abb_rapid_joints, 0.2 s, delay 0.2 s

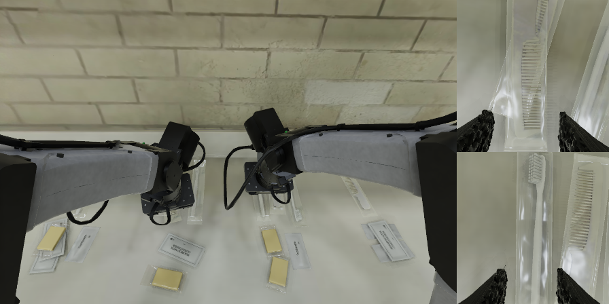R joints 24 108 71 -28 8 20, 406 -74 52, 44 3 -90, 5 -100 -1, 38. L joints -20 98 58 -28 -15 -32, 364 143 48, 42 11 -90, 25 -97 0, 48. Camera 3 33 548, 73 -4 -69, -3 -100 3
T_ROB_R: MoveAbsJ [24.2,108.0,71.2,-28.4,8.4,19.6], vmax, fine, tool0;
T_ROB_R: g_MoveTo 38.5;
T_ROB_L: MoveAbsJ [-20.0,98.1,58.2,-28.2,-14.9,-31.9], vmax, fine, tool0;
T_ROB_L: g_MoveTo 48.4;

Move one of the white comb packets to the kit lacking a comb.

T_ROB_R: MoveAbsJ [24.7,109.2,70.6,-26.7,9.7,20.5], vmax, fine, tool0;
T_ROB_R: g_MoveTo 38.0;
T_ROB_L: MoveAbsJ [-20.1,98.1,58.1,-28.1,-15.1,-32.0], vmax, fine, tool0;
T_ROB_L: g_MoveTo 48.2;
